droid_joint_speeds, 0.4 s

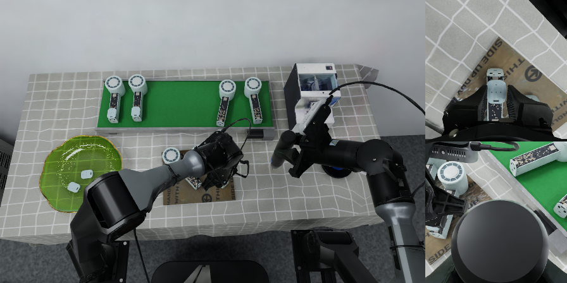R joints -7 57 -47 40 63 -68, 227 -189 235, 43 54 -72, 78 -63 -1, 37. L joints -58 114 -84 -1 63 -98, 201 -41 62, -1 0 -100, -64 77 0, 26. Camera -9 7 857, 38 -3 -92, -5 -100 1

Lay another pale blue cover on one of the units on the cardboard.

[0.01, 0.00, 0.00, -0.01, 0.00, 0.01, 1.00, 0.00, 0.00, 0.03, 0.00, -0.04, 0.00, 0.84]
